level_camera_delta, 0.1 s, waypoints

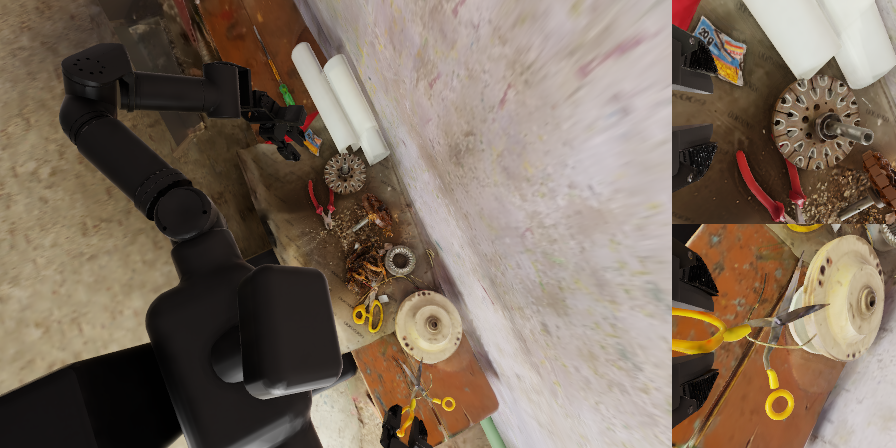R 191 1024 -319, 32 83 46, 85 -3 -53, 38. L -114 1028 437, 42 90 -14, -24 -3 -97, 28. Camera 1130, 0 98 19, 100 0 0

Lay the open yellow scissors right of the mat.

R540520450499502500462 L510510460498533501499
